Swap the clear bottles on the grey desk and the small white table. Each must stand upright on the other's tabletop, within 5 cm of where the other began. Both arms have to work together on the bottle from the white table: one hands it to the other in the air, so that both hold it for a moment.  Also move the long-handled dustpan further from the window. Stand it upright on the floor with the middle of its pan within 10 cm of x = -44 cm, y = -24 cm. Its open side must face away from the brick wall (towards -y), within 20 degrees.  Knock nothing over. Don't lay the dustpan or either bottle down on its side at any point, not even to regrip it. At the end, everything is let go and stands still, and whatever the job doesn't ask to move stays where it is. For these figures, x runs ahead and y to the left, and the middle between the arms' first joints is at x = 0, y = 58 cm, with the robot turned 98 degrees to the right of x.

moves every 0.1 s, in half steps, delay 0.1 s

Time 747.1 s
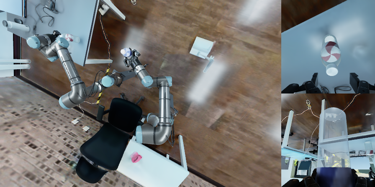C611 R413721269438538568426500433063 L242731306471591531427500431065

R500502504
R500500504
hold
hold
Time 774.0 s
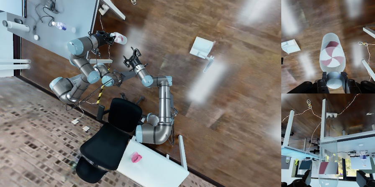C611 R414721270438538569426500433088 L398703293527590533422500562031

L556486412500530502490
L534492444498520502490
L518496468498512502490
L508498484500506500490
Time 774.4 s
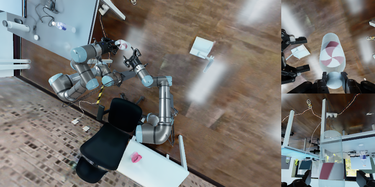C611 R414721270438538569426500433088 L406701281531591529431500573031

L504496492
L502498496
hold
hold
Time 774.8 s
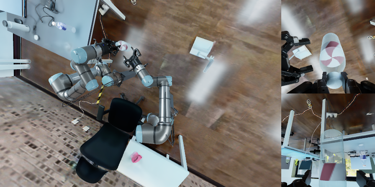C611 R414721270438538569426500433088 L406701279532590529433500574031

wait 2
L506500494
L512500486
L520500478
L524502474
L522502476
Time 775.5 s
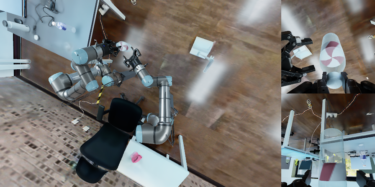C611 R414721270438538569426500433088 L408701278532590529433500574031

L520502476
L520500476
L520500478
L516500482
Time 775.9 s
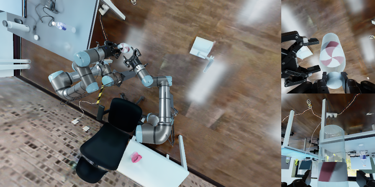C611 R414721270438538569426500433088 L411701275532590529433500574031

L514500482
L514500484
L512500484
L512500484
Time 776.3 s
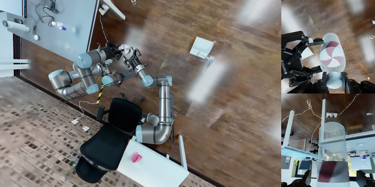C611 R414721270438538569426500433088 L413701273532590529433500574031

L512500486
L510500488
L510500488
L508500490
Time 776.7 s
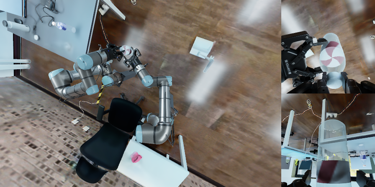C611 R414721270438538569426500433088 L414701271532590529433500574031

L508500490
L508500492
L506500492
L506500492
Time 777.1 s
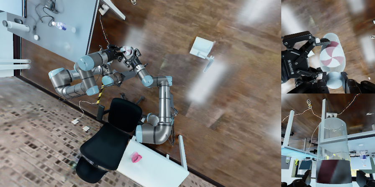C611 R414721270438538569426500433088 L415701270532590529433500574031

L506500492
L506500494
L504500494
L504500496
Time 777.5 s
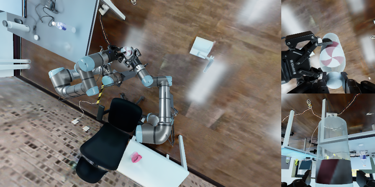C611 R414721270438538569426500433088 L416701269532590529433500574031

L504498496
L504498494
L504498494
L504498494
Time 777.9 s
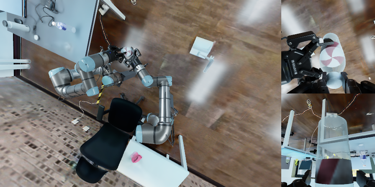C611 R414721270438538569426500433088 L417701268532590529433500574031

L504498494
R500498500500500500460 L504498496
R500498500500500500460 L502498498
R500498500500500500460
